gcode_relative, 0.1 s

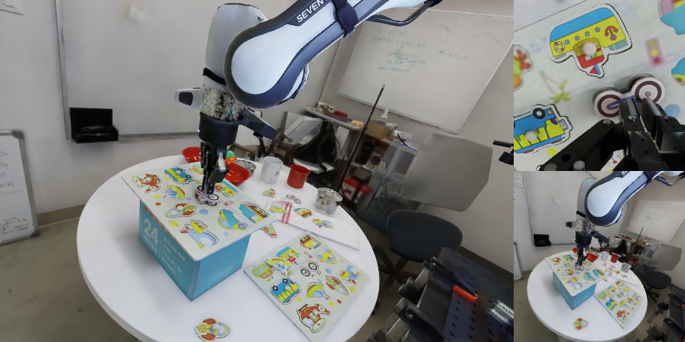R 615 191 201, -1 -1 -100, -94 35 0, 12. Camera 254 499 485, 56 -72 -42, -69 -68 24

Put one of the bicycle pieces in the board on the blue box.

G91 G1 X0.3 Y-0.3 Z-0.2 A0.0 B0.0 C0.0 S0.5
